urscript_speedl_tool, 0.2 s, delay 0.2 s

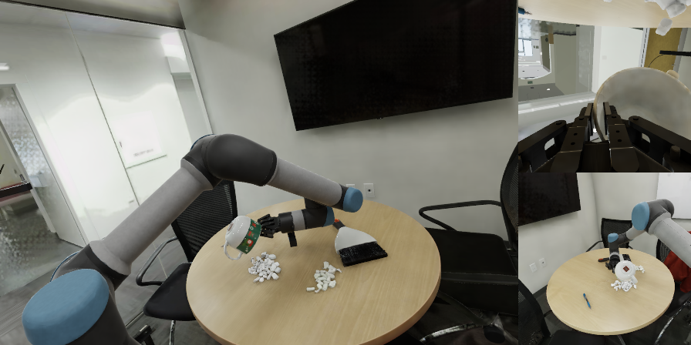R -128 423 842, -100 -5 -1, 1 11 -99, 12. Camera 559, -6 25 97, 97 23 0

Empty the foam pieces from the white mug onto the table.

speedl(in_tool([-0.013, -0.003, -0.002, -0.02, 0.04, -0.03]), a=5)
rq_move(255)
